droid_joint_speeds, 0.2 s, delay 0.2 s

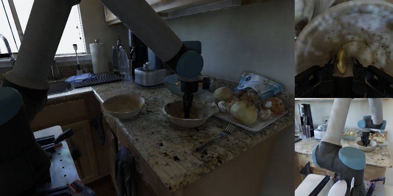R joints -198 -61 104 -134 -90 35, 604 -58 25, 0 0 -100, -80 -59 0, 32. Camera 108 -482 350, 52 77 -36, 82 -57 -4

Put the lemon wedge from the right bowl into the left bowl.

[0.00, 0.00, 0.01, -0.01, 0.00, 0.00, 0.62]
